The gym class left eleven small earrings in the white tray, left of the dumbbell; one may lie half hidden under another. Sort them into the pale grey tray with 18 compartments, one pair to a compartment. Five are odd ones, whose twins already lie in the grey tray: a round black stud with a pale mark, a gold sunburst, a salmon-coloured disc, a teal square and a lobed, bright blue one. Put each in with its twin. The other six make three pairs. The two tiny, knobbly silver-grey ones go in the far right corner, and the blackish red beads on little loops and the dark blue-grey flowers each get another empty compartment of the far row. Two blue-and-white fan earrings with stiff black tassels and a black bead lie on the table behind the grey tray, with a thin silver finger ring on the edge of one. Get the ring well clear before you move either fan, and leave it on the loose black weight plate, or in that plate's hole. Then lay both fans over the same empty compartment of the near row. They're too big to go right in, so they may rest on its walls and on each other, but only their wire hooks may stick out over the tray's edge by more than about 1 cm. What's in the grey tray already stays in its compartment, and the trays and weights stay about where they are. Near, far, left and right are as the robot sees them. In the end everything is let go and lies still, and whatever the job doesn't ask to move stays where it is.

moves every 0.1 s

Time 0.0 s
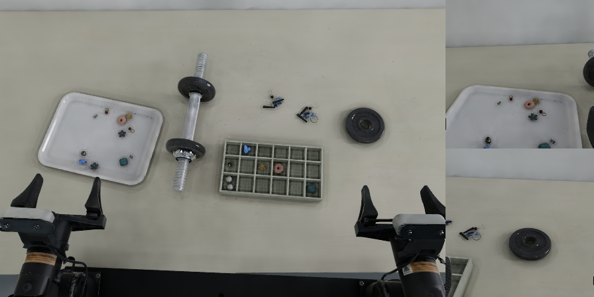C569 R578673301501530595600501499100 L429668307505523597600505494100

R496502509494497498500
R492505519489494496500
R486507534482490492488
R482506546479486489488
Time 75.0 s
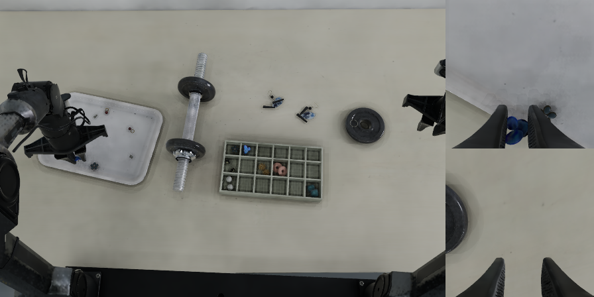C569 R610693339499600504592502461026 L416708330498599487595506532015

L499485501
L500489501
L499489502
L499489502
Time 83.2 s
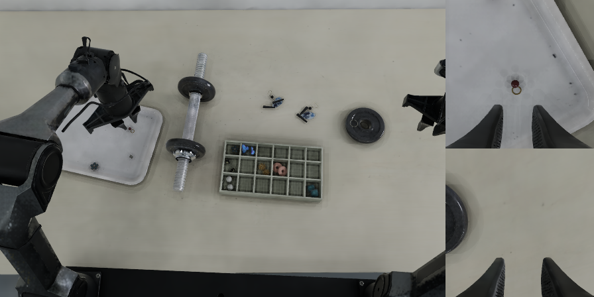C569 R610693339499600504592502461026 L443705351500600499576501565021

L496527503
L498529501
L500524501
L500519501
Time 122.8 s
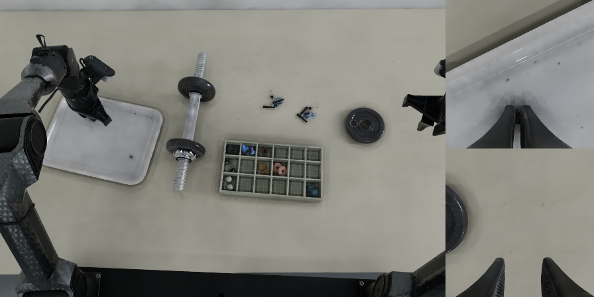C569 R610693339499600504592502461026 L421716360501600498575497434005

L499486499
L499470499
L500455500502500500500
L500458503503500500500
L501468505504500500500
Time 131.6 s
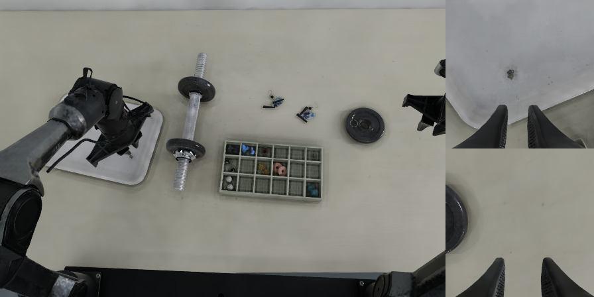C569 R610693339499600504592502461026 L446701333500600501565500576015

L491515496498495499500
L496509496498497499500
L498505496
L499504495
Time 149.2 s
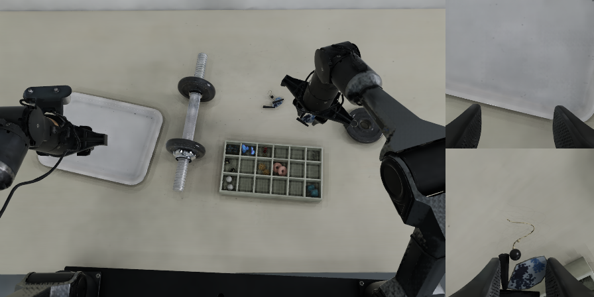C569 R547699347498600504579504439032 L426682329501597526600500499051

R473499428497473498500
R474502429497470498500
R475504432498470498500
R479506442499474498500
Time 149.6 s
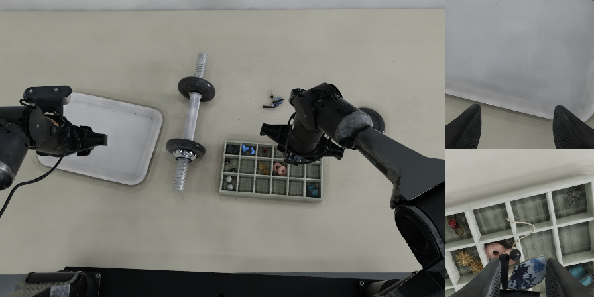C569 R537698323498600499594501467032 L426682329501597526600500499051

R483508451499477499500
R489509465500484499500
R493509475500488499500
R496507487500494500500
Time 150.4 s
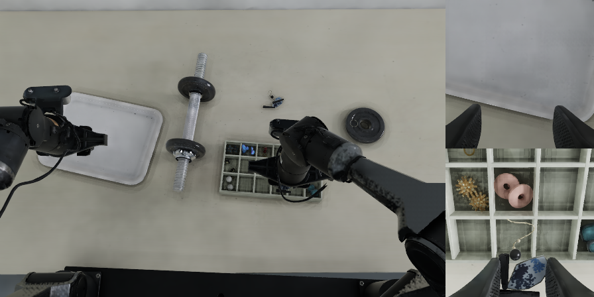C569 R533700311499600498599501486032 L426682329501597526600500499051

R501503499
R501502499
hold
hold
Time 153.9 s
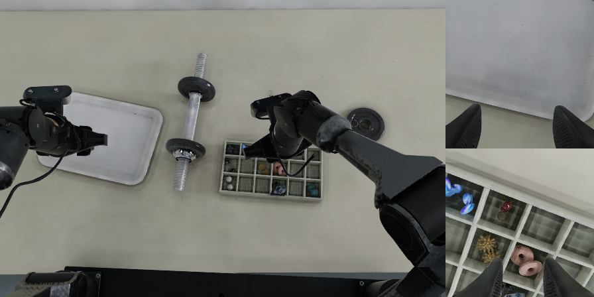C569 R530702328497600503596502528028 L426682329501597526600500499051

R502497538504463500494
R502497537504463500492
R501497537504463499493
R501497536504463499495
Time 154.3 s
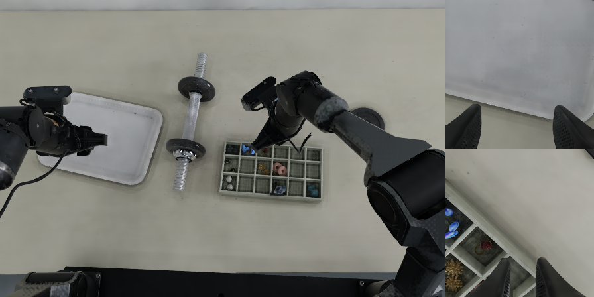C569 R531703340496600506576499565018 L426682329501597526600500499051

R501497536505463499500
R501497538505463498500
R501497540505464498500
R501497542505466498500
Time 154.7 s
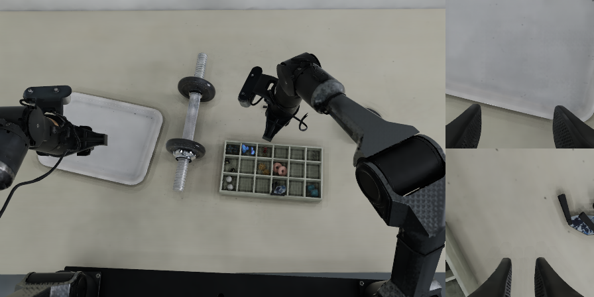C569 R531704353495599509543494590017 L426682329501597526600500499051

R501497542504468497500
R501496535503476498500
R501495527502484499500
R502495515501492500500
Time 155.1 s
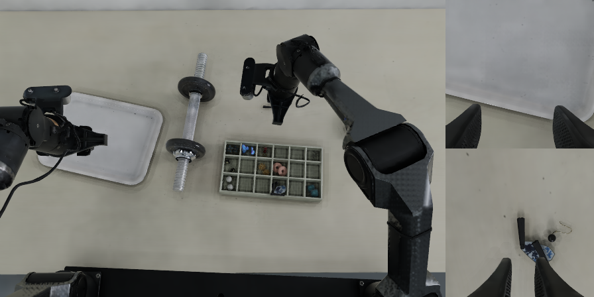C569 R531704363495599511519490598017 L426682329501597526600500499051

R502495508500497501500
R502495503
R502494502
R502494502
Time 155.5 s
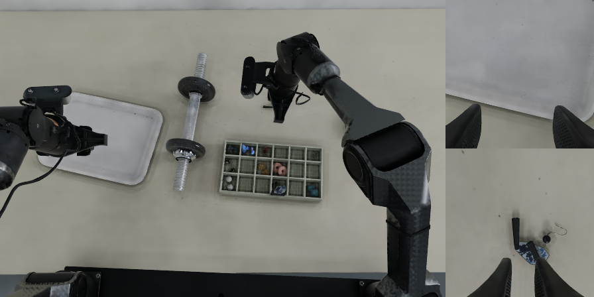C569 R531705365495599511516490598017 L426682329501597526600500499051

R501494502
R501494502
R500496501
R500498501
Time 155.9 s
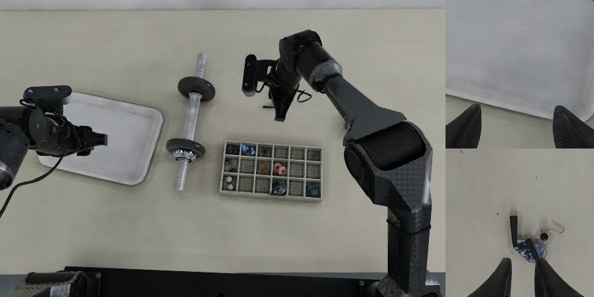C569 R531704365494599511517490598017 L426682329501597526600500499051

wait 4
R494504500
R487509500499499499500
R484514500498499499500
R484518498497499499500
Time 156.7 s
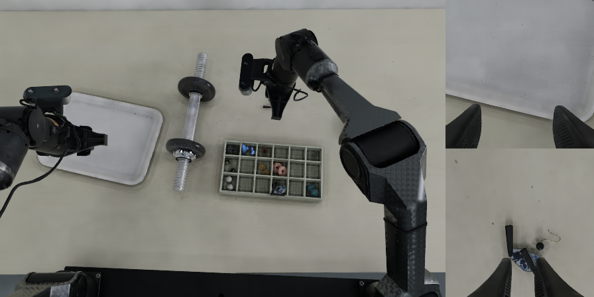C569 R529705366494599511516491598017 L426682329501597526600500499051

R489520496496500498500
R494520496496500498500
R496521497496500498500
R497521497496500498500
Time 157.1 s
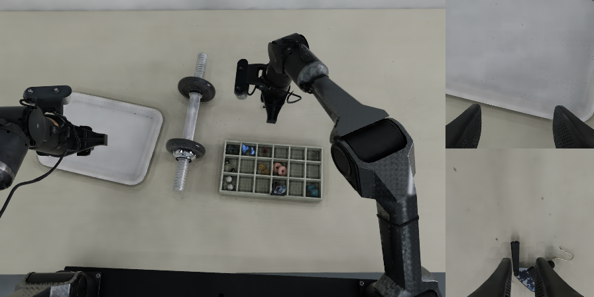C569 R528710366495600507516494599017 L426682329501597526600500499051

R497520497497500498500
R497519497
R497514498
R496510498
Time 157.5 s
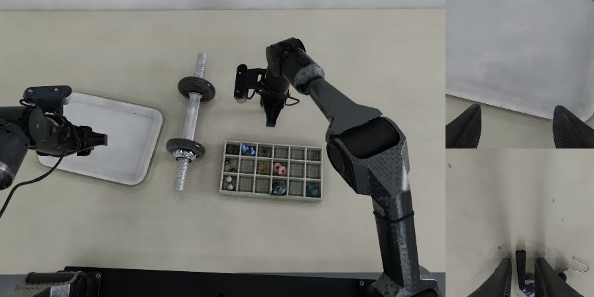C569 R528716365497600504516497599017 L426682329501597526600500499051

R496507498
R496505499
R496505499
R496505499
R497504499501500500495
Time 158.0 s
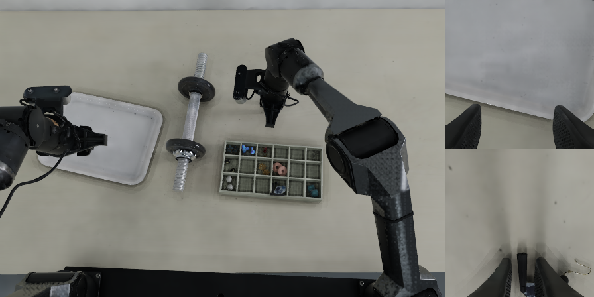C569 R528716365496600504516497599016 L426682329501597526600500499051

R497504499501500500495
R499504499500500500494
R501504498499500500495
R502504498499500499495
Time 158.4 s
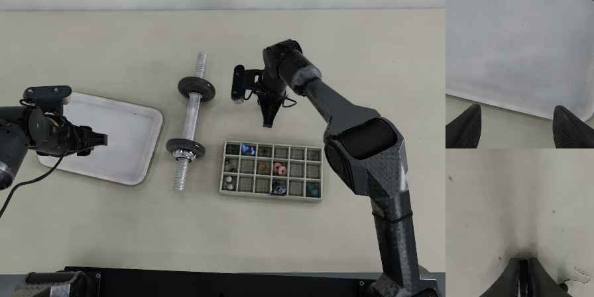C569 R526716365496600505516496599006 L426682329501597526600500499051

R502503498499500499495
R502503498499500500495
R502503498499500500495
R502503498499500499506
R502495498500500500500
R501488498502500501500
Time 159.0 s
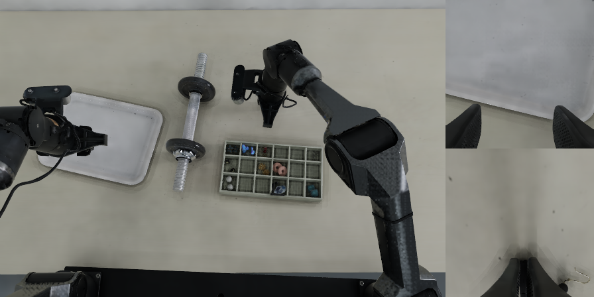C569 R527716365496600505516495599006 L426682329501597526600500499051

R501468499505499502500
R500449500508500504500
R498452504508500504500
R497463506507500503500
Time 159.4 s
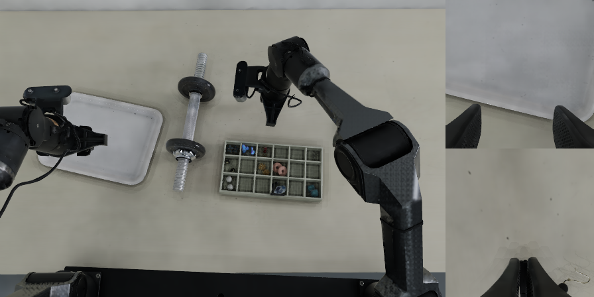C569 R527708364494599509516492598006 L426682329501597526600500499051

R498478505504500502500
R499485504
R499485504
R499485503
R498486503
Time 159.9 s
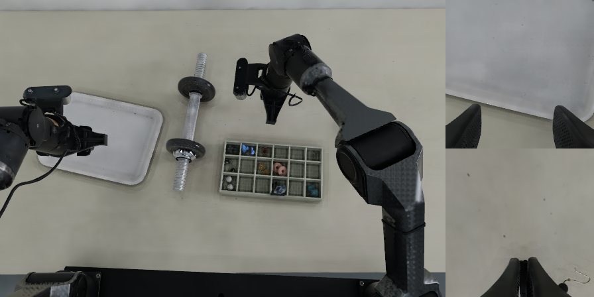C569 R527706364493599511516490598006 L426682329501597526600500499051

R499490503
R499494503
R499496502
R500498501
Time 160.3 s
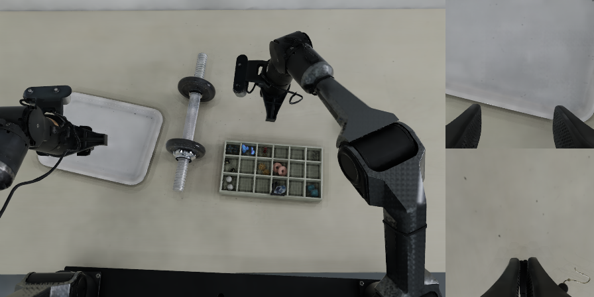C569 R526704365493599512516489598006 L426682329501597526600500499051

hold
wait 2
R500498491
R500496482499501500500
R501496462497503500500
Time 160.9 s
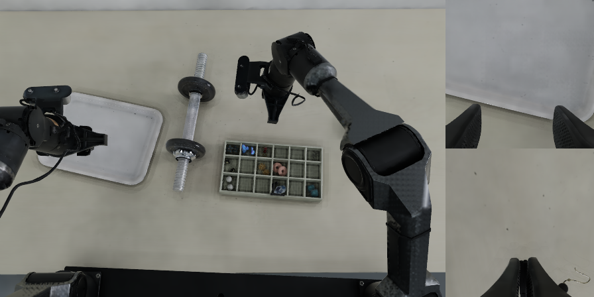C569 R527702362493599511517490598006 L426682329501597526600500499051

R500498448495505500500
R498501435494509499500
R498502428493511499500
R499504425492512498500
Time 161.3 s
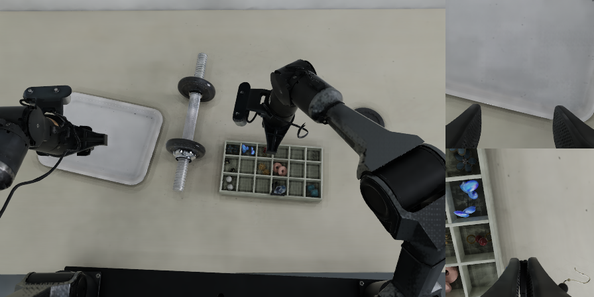C569 R527700340495600504526497597006 L426682329501597526600500499051

R500505425493512497500
R500508430494509497500
R500510434495506497500
R501513449497502497500
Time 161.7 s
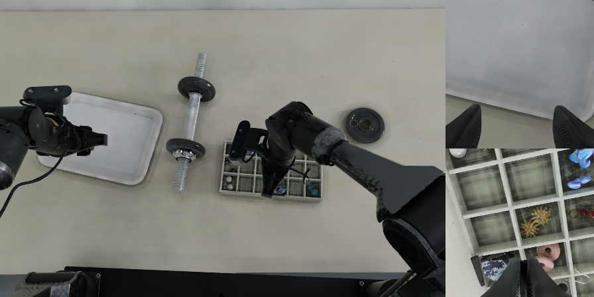C569 R527701317499600497534503594006 L426682329501597526600500499051

R501514461
R501516479
R501517490
R500516497
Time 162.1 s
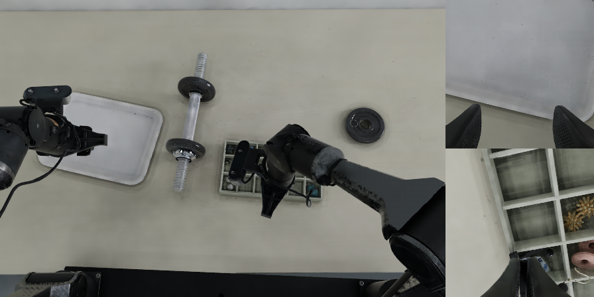C569 R527704310500600497535503594006 L426682329501597526600500499051

R500515498
R501513498
R502511497
R503510497
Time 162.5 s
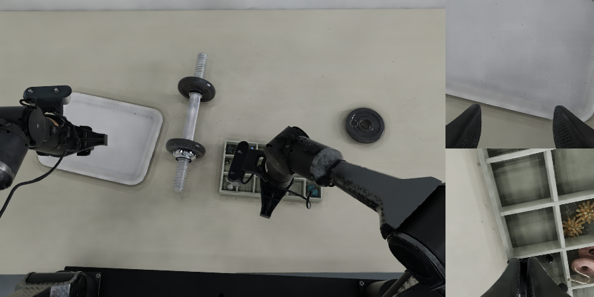C569 R526705310499600498535502594006 L426682329501597526600500499051

R503509497
R503509497498500498514
R503509497498500498507
R502507497
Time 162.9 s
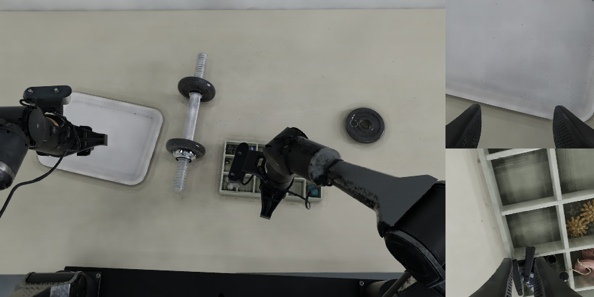C569 R527707310500600497535503594014 L426682329501597526600500499051

R501504498
R500502499
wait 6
R500491500
R500481500
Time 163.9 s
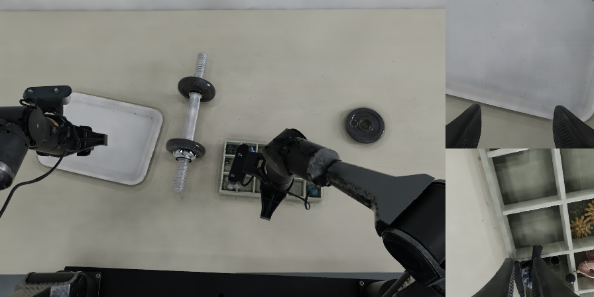C569 R527707309501600496535503594013 L426682329501597526600500499051

R500471501501509501509
R499462503503519503509
R499462505504529504523
R499465506504535505519
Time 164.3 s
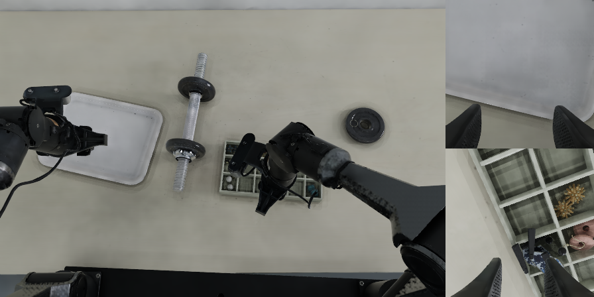C569 R527698309498600499554502584034 L426682329501597526600500499051

R499469507503537505525
R499471508503537505516
R500473509503538506523
R501473510503538506516
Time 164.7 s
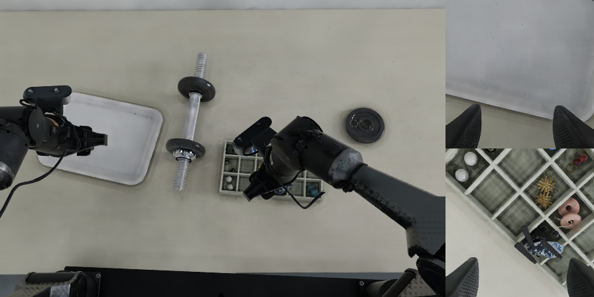C569 R526691311494600504583503556066 L426682329501597526600500499051

R502473512503538507524
R502473513502538507517
R502472515502538508518
R502471517502538508510
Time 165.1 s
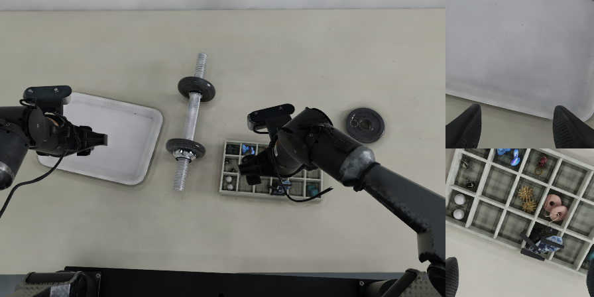C569 R525685314490599509598508518092 L426682329501597526600500499051

R502475518501533507505
R502478518501528506500
R503484513501517503500
R503489507501509502500
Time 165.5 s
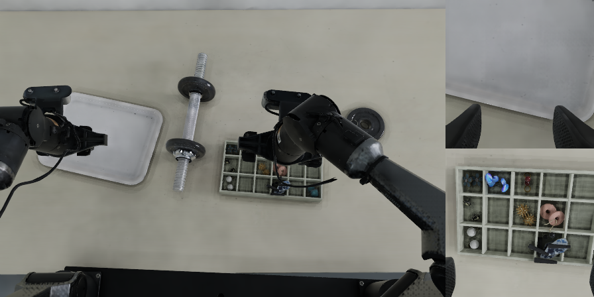C569 R525680319488598513599514490095 L426682329501597526600500499051

R503493504500503500500
R503494503
R503494503
R503495503
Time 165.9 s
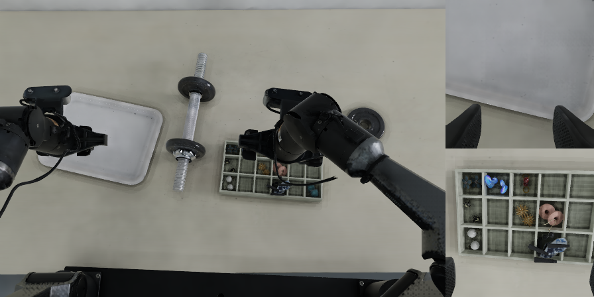C569 R525679319488598513598513489095 L426682329501597526600500499051

R502496502
R501498501
hold
hold
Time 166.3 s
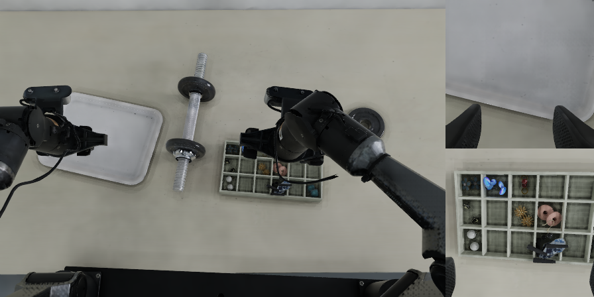C569 R526679319488598513598513488095 L426682329501597526600500499051

hold
hold
hold
hold
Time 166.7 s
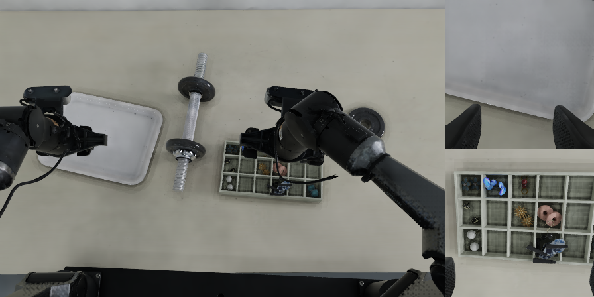C569 R526679319488598513598513488095 L426682329501597526600500499051

hold
hold
hold
hold
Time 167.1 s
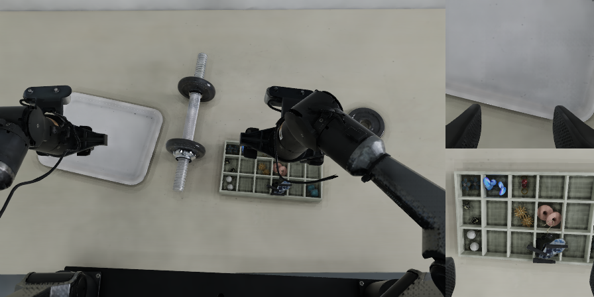C569 R526679319488598513598513488095 L426682329501597526600500499051

hold
hold
hold
hold
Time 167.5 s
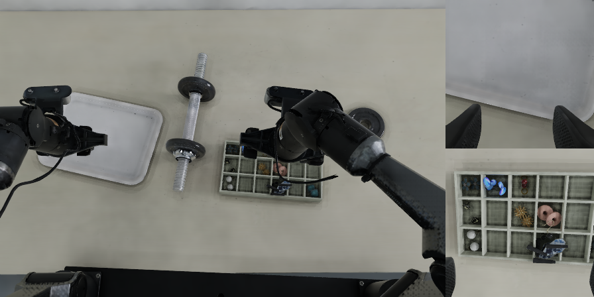C569 R526679319488598513598513488095 L426682329501597526600500499051

done
